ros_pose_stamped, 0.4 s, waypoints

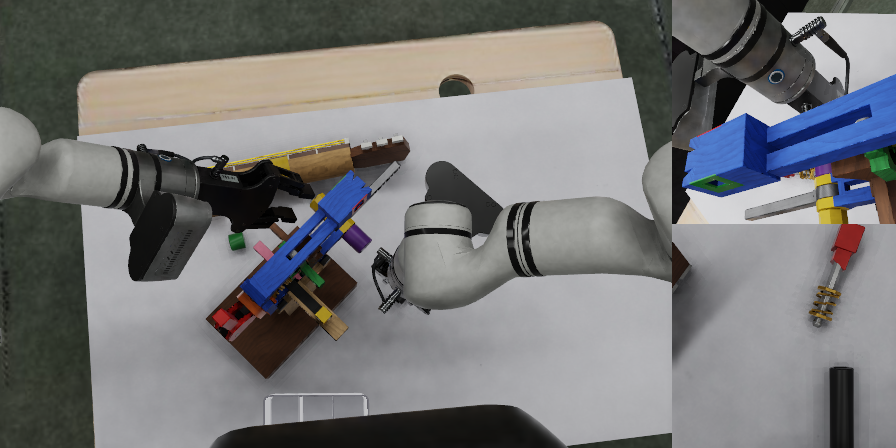R 240 -81 66, 1 1 -100, -73 -68 -1, 34. L 336 42 195, -4 -75 -66, -49 59 -64, 33. Camera 147 14 1018, 19 -2 -98, -11 -99 0
right_pose: {position: {x: 0.2402, y: -0.0807, z: 0.0659}, orientation: {x: -0.917, y: 0.400, z: -0.002, w: 0.004}}
right_gripper: {position: 0.0345}
left_pose: {position: {x: 0.3361, y: 0.0416, z: 0.1955}, orientation: {x: 0.225, y: -0.884, z: 0.391, w: 0.123}}
left_gripper: {position: 0.0325}

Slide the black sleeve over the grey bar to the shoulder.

right_pose: {position: {x: 0.2575, y: -0.1052, z: 0.0396}, orientation: {x: -0.914, y: 0.407, z: 0.000, w: 0.003}}
right_gripper: {position: 0.0348}
left_pose: {position: {x: 0.3360, y: 0.0419, z: 0.1953}, orientation: {x: 0.225, y: -0.885, z: 0.390, w: 0.123}}
left_gripper: {position: 0.0331}
